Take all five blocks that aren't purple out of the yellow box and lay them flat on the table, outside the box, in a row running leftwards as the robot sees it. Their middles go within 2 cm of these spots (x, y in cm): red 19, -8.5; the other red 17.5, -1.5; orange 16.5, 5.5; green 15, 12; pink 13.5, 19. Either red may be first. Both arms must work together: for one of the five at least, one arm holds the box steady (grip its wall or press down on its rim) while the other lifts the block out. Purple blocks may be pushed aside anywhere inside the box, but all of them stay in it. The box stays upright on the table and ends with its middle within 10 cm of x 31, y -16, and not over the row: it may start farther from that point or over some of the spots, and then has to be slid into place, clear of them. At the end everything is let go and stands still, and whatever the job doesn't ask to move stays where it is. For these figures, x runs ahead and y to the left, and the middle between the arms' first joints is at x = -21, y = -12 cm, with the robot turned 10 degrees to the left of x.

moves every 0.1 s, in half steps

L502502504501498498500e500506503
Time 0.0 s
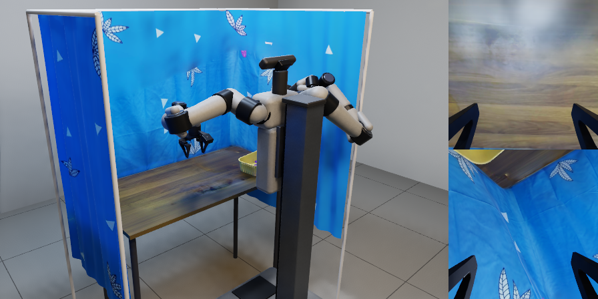C520 R569609718453563561412465468089e643623640 L467658669499600501425500434089e459595585

L508508522504494495500e498518509
L519522544506488492500e495538522
L529534562509484489500e495556535
L544534582510484488500e496566549
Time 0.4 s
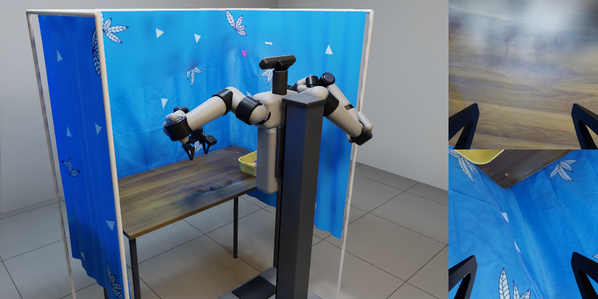C520 R569609718453563561412465468089e643623640 L472664678506600504432507427089e459603590

L564540596509484486500e500572567
L586542604506486487500e504572583
L604538606506492489500e511568597
L621532604505498494500e518560605
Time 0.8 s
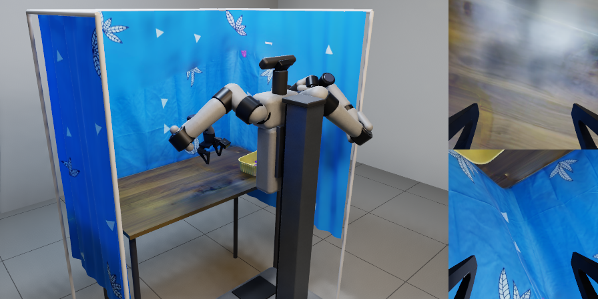C520 R569609718453563561412465468089e643623640 L491675696515599507440514421089e460617605

L635524597503502497500e524548613
L638516587503506503500e531534613
L631506573506510508500e535522606
L617502556507512511500e535512593
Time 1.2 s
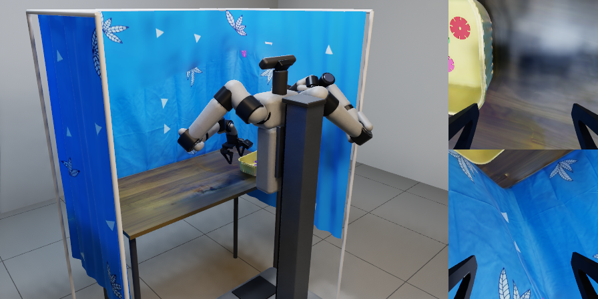C520 R569609718453563561412465468089e643623640 L518680710514599506437513424089e466624626

L597498543507510511500e532504578
L570498531507508511500e524498559
L540496520506504508500e515496535
L511494512e504496514
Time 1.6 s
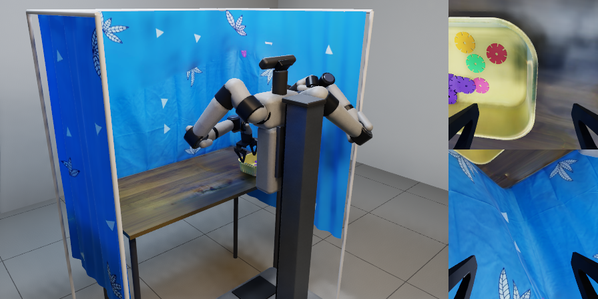C520 R569609718453563561412465468089e643623640 L532680714510599508432513427089e471625636

L496496507
L493498505
L493498505
L493498505
L492498504
L496500502
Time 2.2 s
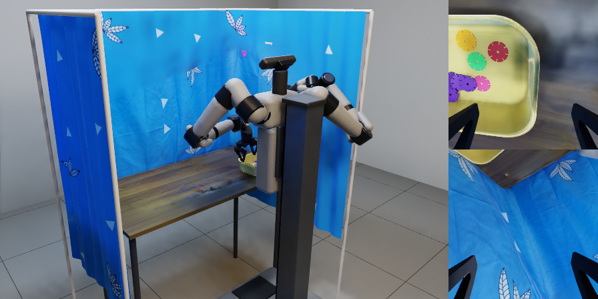C520 R569609718453563561412465468089e643623640 L532680715509599509432513427089e471625637

hold
hold
hold
L496512499500502500495
L497524497500502500495
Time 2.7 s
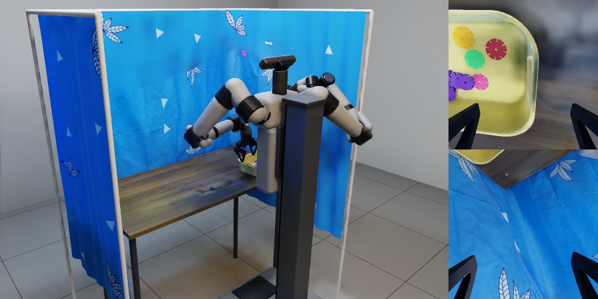C520 R569609718453563561412465468089e643623640 L530681715507599509433511427086e471624637

L498528496500502500490
L502526494500502497490e495482503
L505530494501502496490e493482505
L498528496501502498490
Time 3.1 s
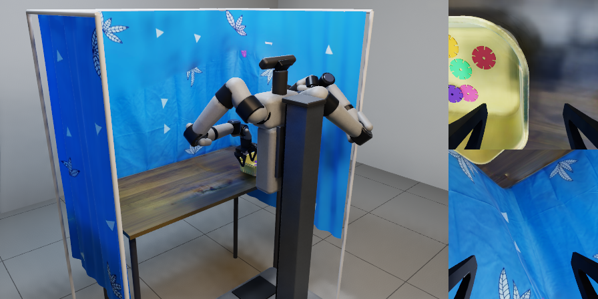C520 R569609718453563561412465468089e643623640 L530687714507599508431511428070e471623637

L497526500501500498490
L498520499501502498490
L505516497500502497490
L511508496501502496490
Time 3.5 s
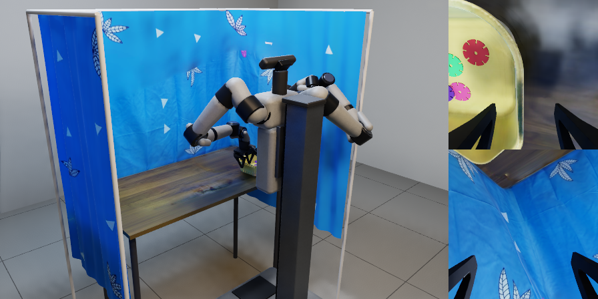C520 R569609718453563561412465468089e643623640 L528690714506599508432510427054e471623637

L510506498501502496490
L510502498501502496490e499496502
L511502496500502497490
L508502496500502497490
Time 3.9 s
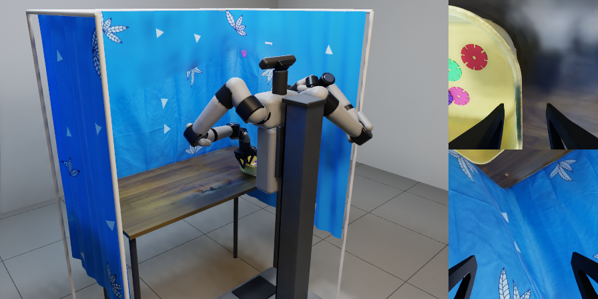C520 R569609718453563561412465468089e643623640 L529691714507599508432511428038e471623637

L506498499501502498490
L506500499501500498490
L504498501501500498490
L504500498500502500490
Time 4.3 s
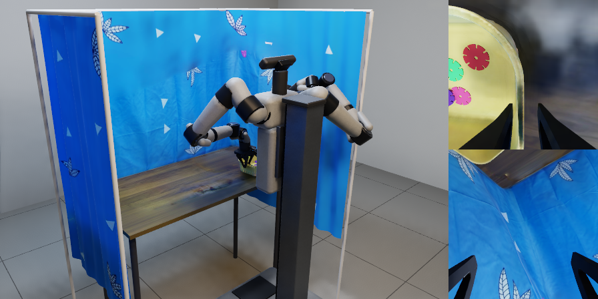C520 R569609718453563561412465468089e643623640 L529691714507599509432512428021e471623637

L503500500500502500490
L503498500500500500490
L500500500500500500492
L500500500500500500494
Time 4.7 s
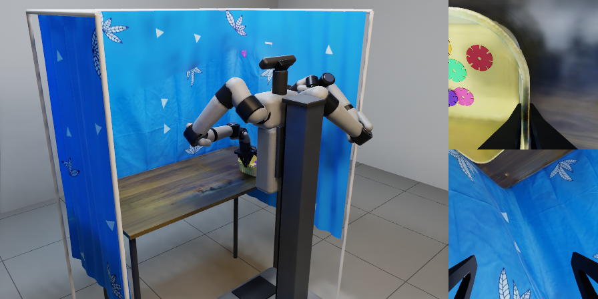C520 R569609718453563561412465468089e643623640 L529691714507599509431512428007e471623637

L500500500500500500495
L500500500500500500495
L500500500500500500495
L501500498500500500495
L493500489500500500505
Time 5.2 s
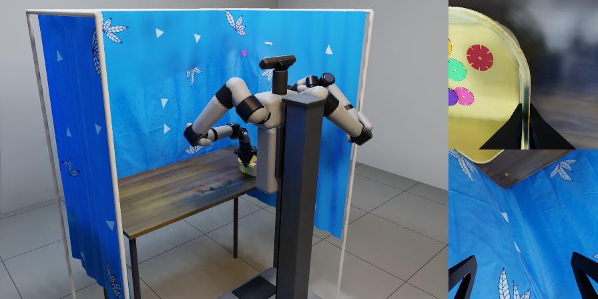C520 R569609718453563561412465468089e643623640 L529691714508599509431512428006e471623637

L485500480
L482500478
L481504476
L479504475
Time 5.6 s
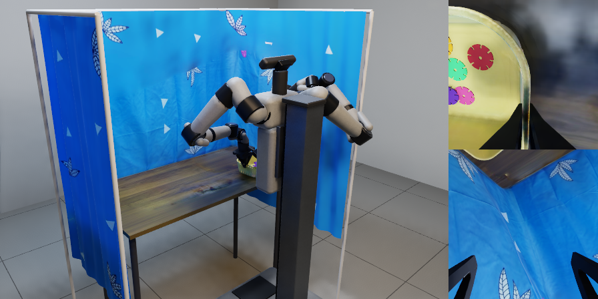C520 R569609718453563561412465468089e643623640 L527691711508599510432513428006e468621633

L476504473
L474504471
L476504470
L476504470
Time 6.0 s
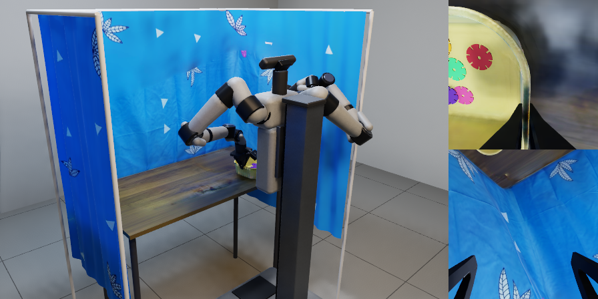C520 R569609718453563561412465468089e643623640 L523691706508599510432513428006e466619629

L476504473
L476504473
L476504473
L477504471
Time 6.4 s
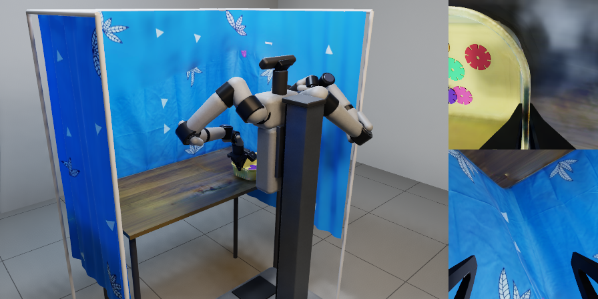C520 R569609718453563561412465468089e643623640 L520691701509599510432513428006e464616624

L477504471499498502500
L476504470
L474502471
L474502471
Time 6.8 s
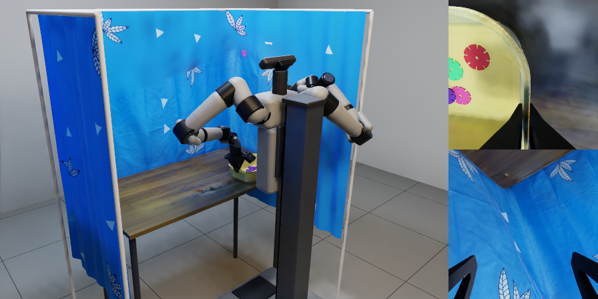C520 R569609718453563561412465468089e643623640 L517691696509599510433513427006e462614619

L481504479
L481504479
L478502477
L476502473
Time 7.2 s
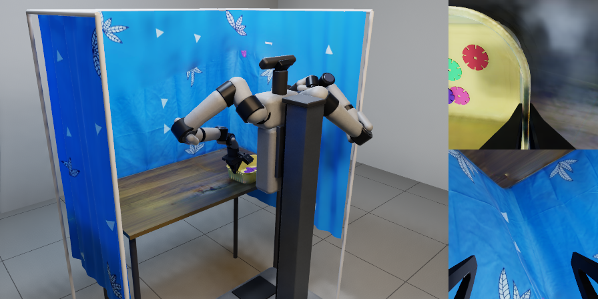C520 R569609718453563561412465468089e643623640 L514691692509599509433513427006e461611615

L477504474
L478502477
L481502482
L483502483
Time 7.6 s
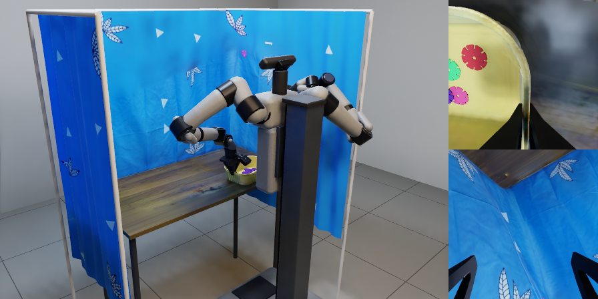C520 R569609718453563561412465468089e643623640 L511691689509599510433513427006e460608612

L484502482
L484502482
L484502485
L484502485
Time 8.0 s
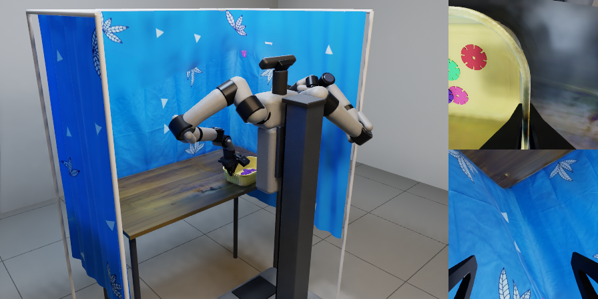C520 R569609718453563561412465468089e643623640 L509691686509599510433513427006e459607609

L486502486
L486504486
L487504487
L489502488
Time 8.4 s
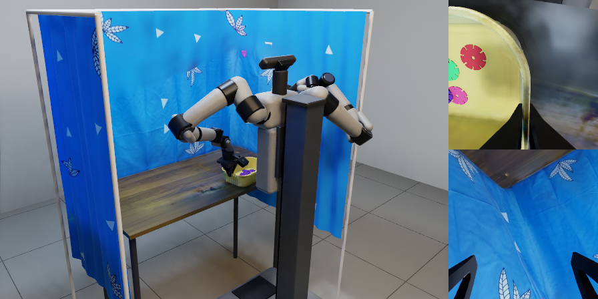C520 R569609718453563561412465468089e643623640 L508691684509599510433513427006e459605608

L488502490
L486502489
L487502487
L487502487
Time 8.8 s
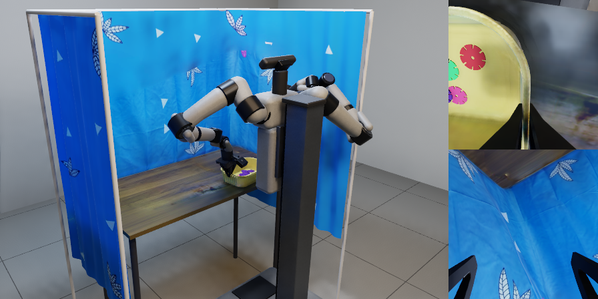C520 R569609718453563561412465468089e643623640 L507691683509599510433513427006e459604606

L489504488
L486502489
L487502487
L489502488
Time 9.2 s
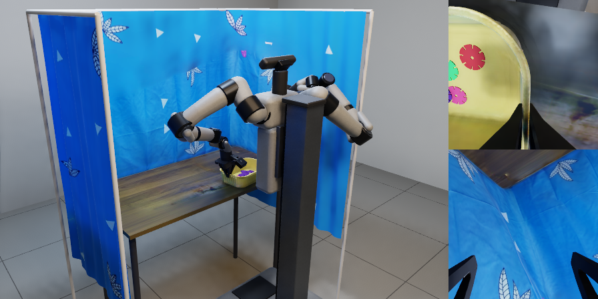C520 R569609718453563561412465468089e643623640 L506691681509599510433513427006e459603605

L492504494499500502540
L493504496499500502540e499490504
L497502497499500502528e501490506
L494500501500500503508
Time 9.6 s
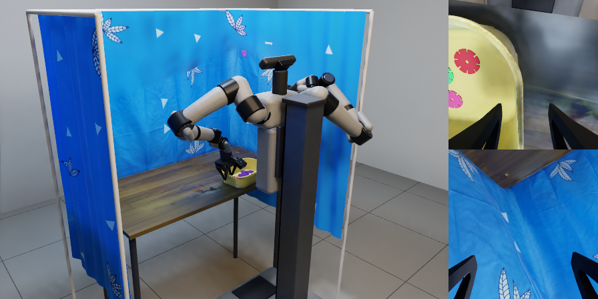C520 R569609718453563561412465468089e643623640 L505691679508599508432511428044e459601605

L496500505
hold
hold
hold
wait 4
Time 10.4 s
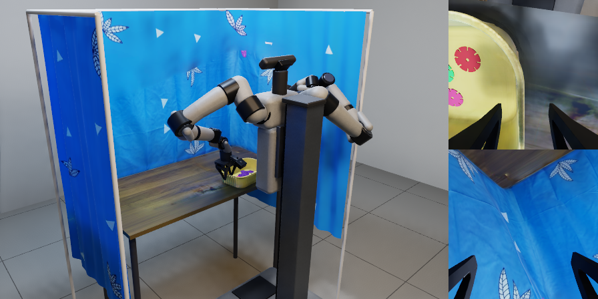C520 R569609718453563561412465468089e643623640 L505691680508599509432512427045e459600605

hold
L498488499e499484502
L497460497e497450503
L494436495e499424502
L488442498e501430498
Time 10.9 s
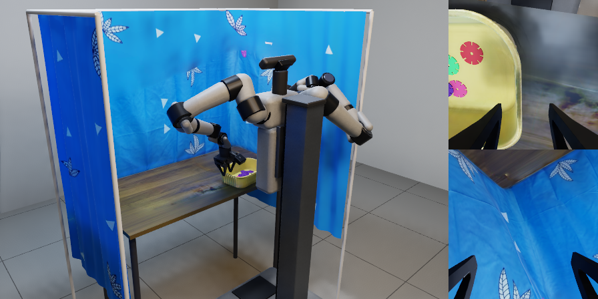C520 R569609718453563561412465468089e643623640 L504684679507599509432511428045e459593606

L496468499e503464497
L501492498
L507500495
L508500494
L508498494
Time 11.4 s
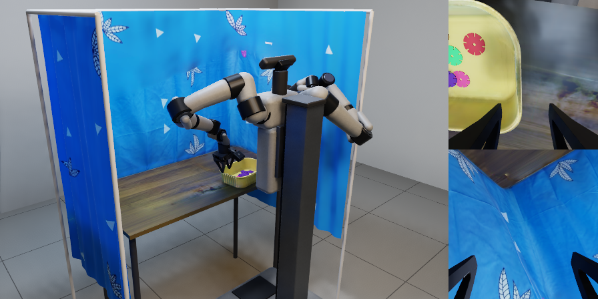C520 R569609718453563561412465468089e643623640 L502682680506599509432511428045e459589606

L507498495
L505500497
L503500497
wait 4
R503496503e502498501
R512484504505502497500e507490501
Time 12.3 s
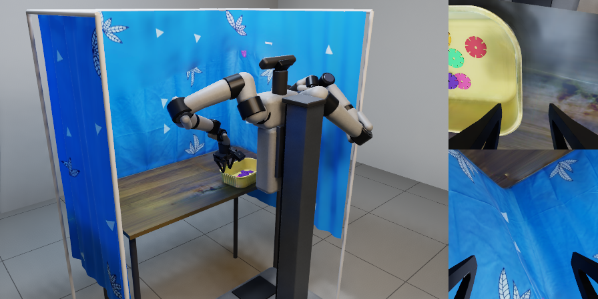C520 R570608718453563562412466468089e643623641 L503681679507599509432511427045e459589606

R522464508511504496500e512482502
R535444511516506493500e519470502
R535428508520506491500e523460503
R536412503526506487500e526450506
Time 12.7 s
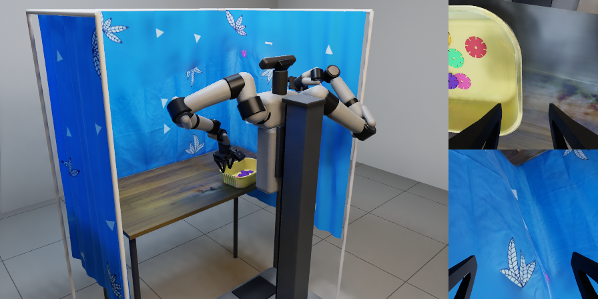C520 R578595721461556573408475470089e647617641 L503681679507599509432511427045e459589606

R531400494530504486500e526444506
R526388487532502483500e526436506
R515380479534500481500e526430509
R503374468536498481500e524426509
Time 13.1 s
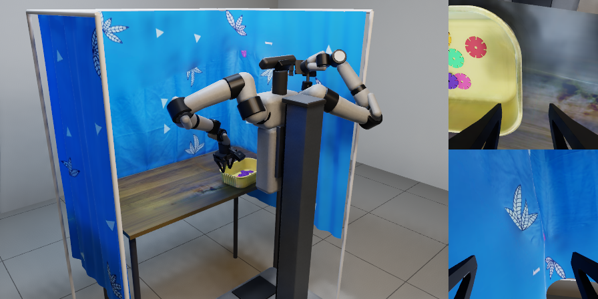C520 R585570719470540586405492470089e652605642 L503681679507599509432511427045e459589606

R491376457538496479500e519428508
R477380445539494478500e515428510
R467388437539492478500e512428510
R457398429539490478500e507430511
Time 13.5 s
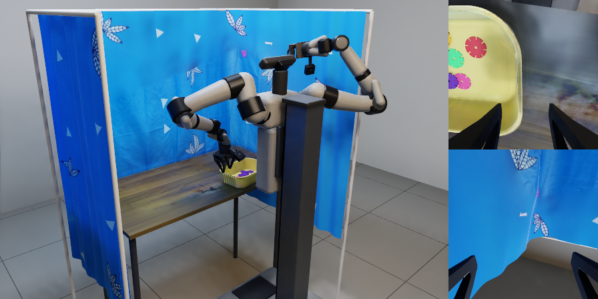C520 R582544708472517595406514469089e654591644 L503681679507599509432511427045e459589606

R451410424536488478500e504434511
R447424423533486478500e501436511
R445438424529486480500e498442512
R449452430528488482500e497450510
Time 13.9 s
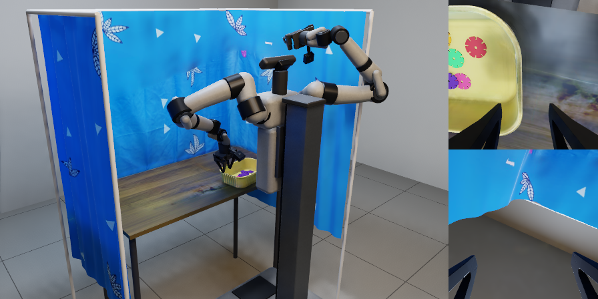C520 R573527692466496594411533469089e655579646 L503681679507599509432511427045e459589606

R454466436524488483500e497458510
R462478448517490485500e495468509
R470486460512492489500e496476507
R479498478506494492500e498486506
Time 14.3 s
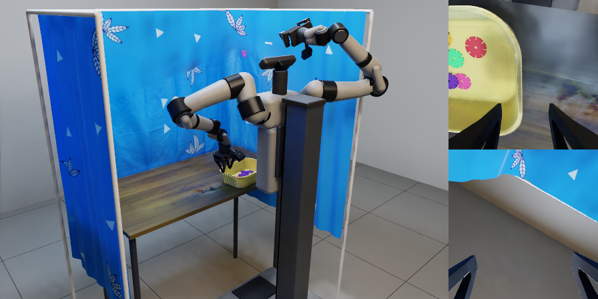C520 R568521683460488591415543469089e654573647 L503681679507599509432511427045e459589606

R489504491501496496500e500496503
R494506495
R497506497
R497504497
R495504496
R497504497
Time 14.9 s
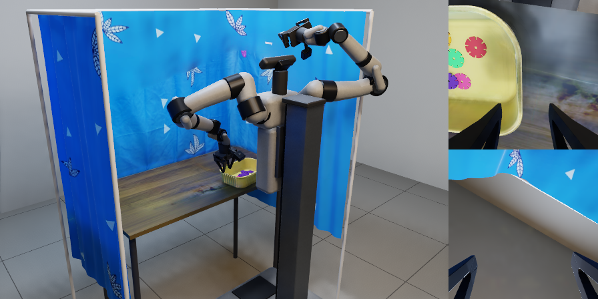C520 R567522682459488591416544468089e654573647 L503681679507599509432511427045e459589606

R497504497
hold
hold
R493498496503498497500e499492504
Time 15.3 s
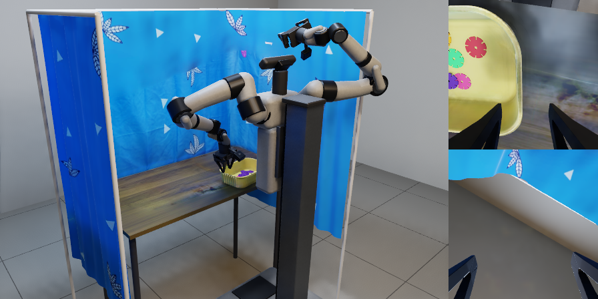C520 R566522682459488590417545468089e654571648 L503681679507599509432511427045e459589606

R476492485506494489500e493472518
R450484472511490480500e483442533
R433474458516486477500e470420543
R421476451517484473500e459410547
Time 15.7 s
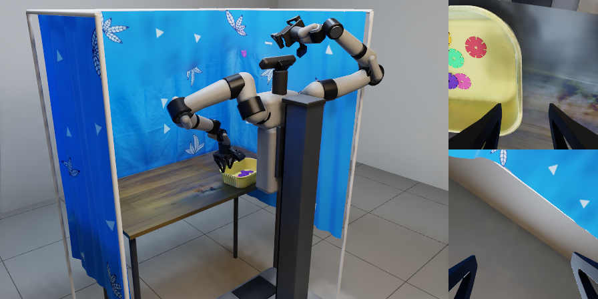C520 R555520675449488585427559465089e650561654 L503681679507599509432511427045e459589606

R419480444520484472500e450408542
R421486445515482476500e446416538
R433498458509486479500e450434529
R459498471506490487500e465458518
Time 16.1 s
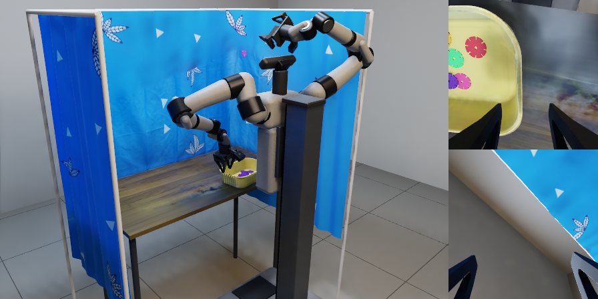C520 R541519665438489578442573464089e641547660 L503681679507599509432511427045e459589606

R485496487504496495500e485482506
R499492502
R502492504
R502492504
R502492504
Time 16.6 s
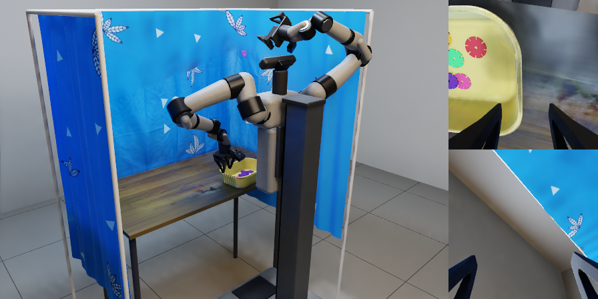C520 R540519663437489577444575464089e639545661 L503681679507599509432511427045e459589606

R502492504
R502494504
hold
hold
R499500504e499498502
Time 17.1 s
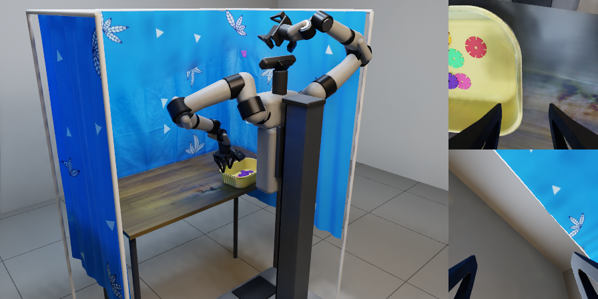C520 R540518664437489577443574464089e639545661 L503681679507599509432511427045e459589606

R493506512493500499500e496496502
R481514523484500497500e491494505
R472524534474500497500e486490507
R463530539468500497500e484488510
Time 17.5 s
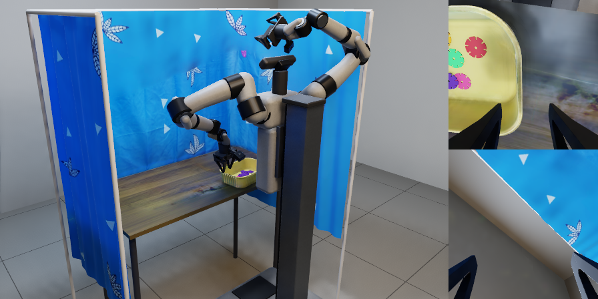C520 R537522670439500579444570456089e638544663 L503681679507599509432511427045e459589606

R457540550463502495500e480486512
R453550560457504496500e476486514
R452558564456506497500e476486514
R455566571454510499500e475488515
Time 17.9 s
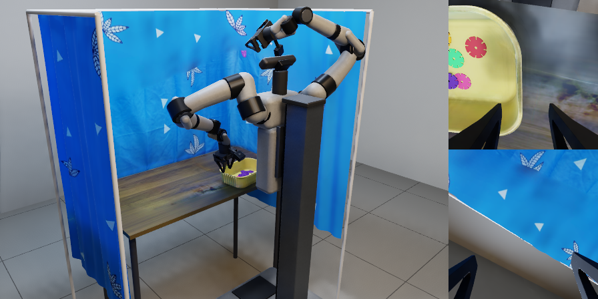C520 R528533684443526578442555440089e633541666 L503681679507599509432511427045e459589606

R459576582453514498500e472486516
R465584590454518496500e472488516
R474592598456524497500e472488516
R483594597460526498500e472490516
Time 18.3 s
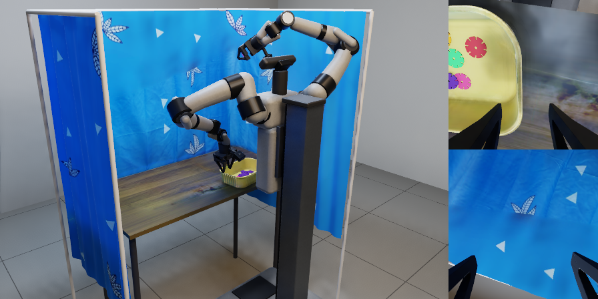C520 R523551705457553573433535434089e627539669 L503681679507599509432511427045e459589606

R496600600464530499500e473492514
R509602600468532497500e474492513
R523602599473534496500e476494511
R534594595478534498500e477494509
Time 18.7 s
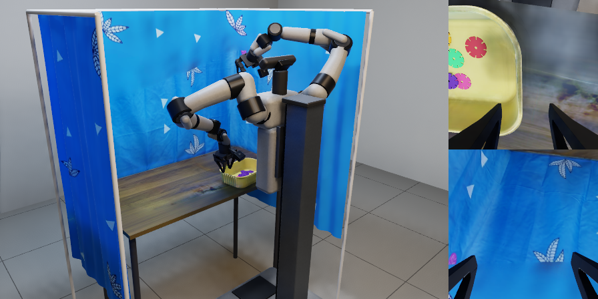C520 R527574726477571567419524446089e622538672 L503681679507599509432511427045e459589606

R543590587484532497500e481496508
R551580580488532496500e482496506
R551566570490528497500e483496505
R548554558494524498500e487498503
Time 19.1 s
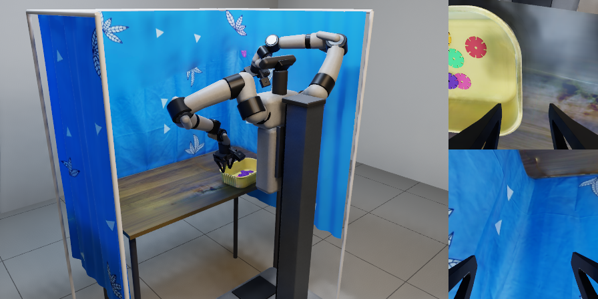C520 R538591742495578563410523464089e619537674 L503681679507599509432511427045e459589606

R541542544497520497500e490498502
R529528531498514499500e492498501
R515512520499508502500e496498499
R505504507e498500499
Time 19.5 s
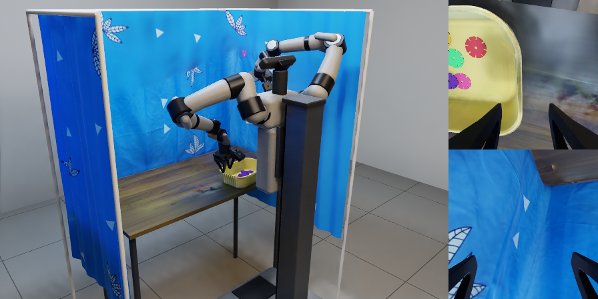C520 R545596748502579562407525472089e618537675 L503681679507599509432511427045e459589606

R497498500
R496498499
R496498499
R496498499
hold
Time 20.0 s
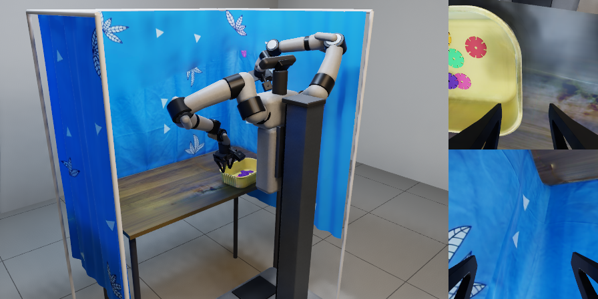C520 R544596748502578562407524472089e617537675 L503681679507599509432511427045e459589606

R496508502500498500500e495498503
R492528509493494496500e483496517
R489558517484490492500e464494538
R487592523476486485500e443496560
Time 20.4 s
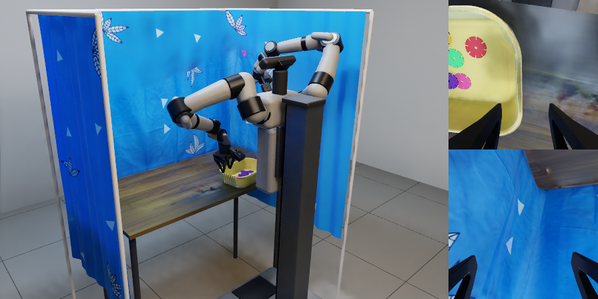C520 R542602751500582557409523466089e613536679 L503681679507599509432511427045e459589606

R485622516467480481500e428502575
R488648505458476479500e415514588
R491666492450476479500e407530597
R497680472444476477500e403548599
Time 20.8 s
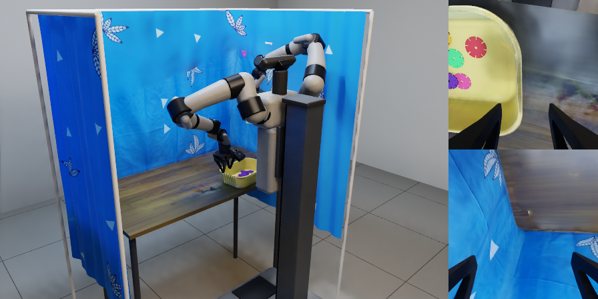C520 R539630752503595531418520446089e597540695 L503681679507599509432511427045e459589606

R504684451441478478500e405568598
R510678431440480479500e409582589
R514664416438482481500e417592577
R518644409441484483500e427596561
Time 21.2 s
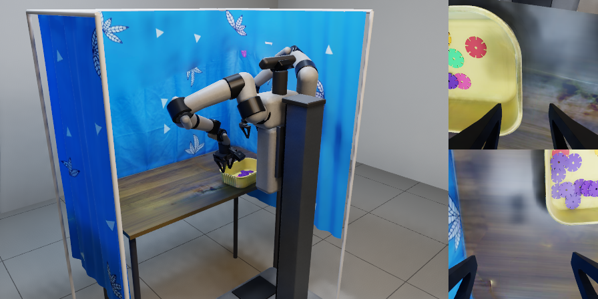C520 R540663739514599491428504430089e580555711 L503681679507599509432511427045e459589606

R518622409447488485500e438594547
R516594417456492487500e452582533
R513568433466494491500e467564522
R510540456479496494500e480540512
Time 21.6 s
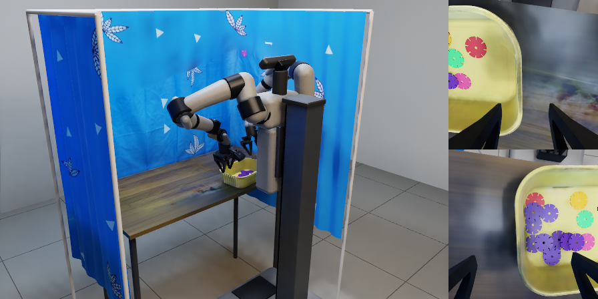C520 R542680724521592466432489428089e571569718 L503681679507599509432511427045e459589606

R507516482493498496500e493518505
R505504497
hold
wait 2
R505522504e489518504
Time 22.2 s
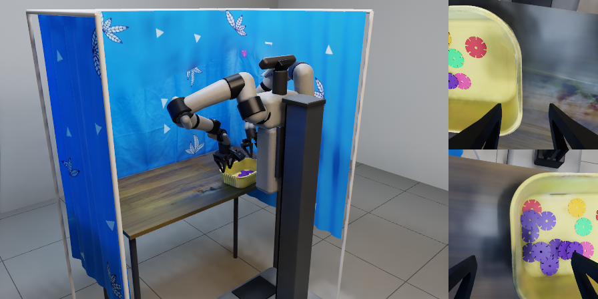C520 R543681723522591464432488428089e569572718 L503681679507599509432511427045e459589606

R505562509498494499500e468546505
R506576505498492499500e461556504
R502550488497494500500e476536501
R495514491
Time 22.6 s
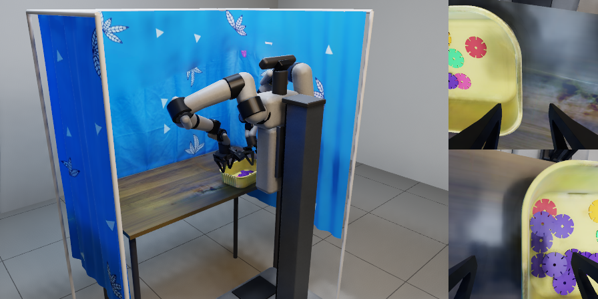C520 R544692723525590464435488425089e565579719 L503681679507599509432511427045e459589606

R495500503
R498500506
R498500506
R496498505
